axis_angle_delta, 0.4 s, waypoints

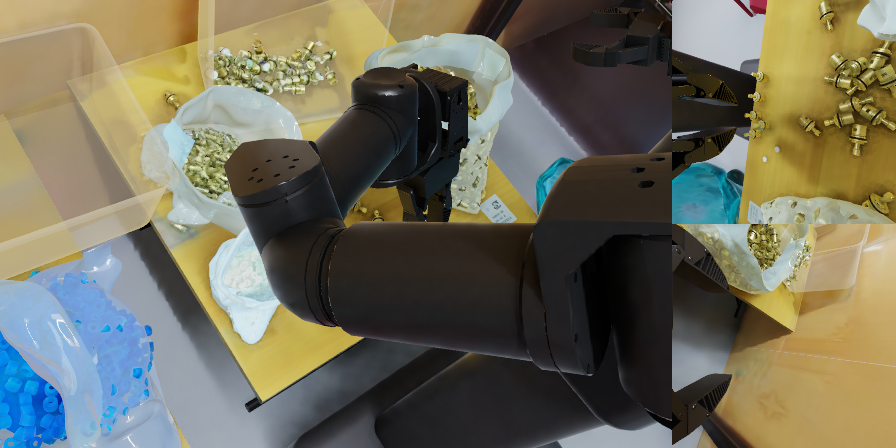R 376 -450 192, 77 29 -56, 36 -93 1, 94. L 215 -16 104, -49 -6 -87, 15 -99 -1, 29. Camera 51 522 884, 26 -46 -85, -56 -79 25

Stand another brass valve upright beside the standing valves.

left position: -0.8 0.9 3.2; rotation: -0.76 0.49 -0.42 0.7; gripper: 2.9
